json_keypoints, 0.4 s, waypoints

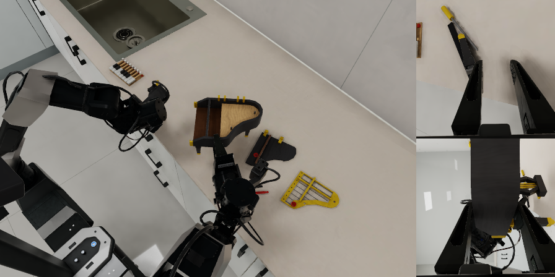R 382 -171 141, 63 78 -1, -2 0 -100, 40. L 402 90 44, 70 29 -65, -3 -90 -43, 30. Camera 96 -385 750, 40 33 -85, 63 -77 -1
{"right": {"points": [306.3, -264.2, 142.2, 382.1, -170.9, 171.4, 381.1, -170.6, 111.5]}, "left": {"points": [317.7, 55.2, 122.5, 400.8, 67.7, 33.3, 402.2, 113.1, 55.2]}}

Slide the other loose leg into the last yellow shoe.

{"right": {"points": [306.1, -264.1, 142.4, 381.6, -170.7, 151.6, 381.2, -170.6, 131.6]}, "left": {"points": [315.5, 70.0, 134.0, 400.0, 111.3, 55.2, 382.6, 154.7, 75.9]}}
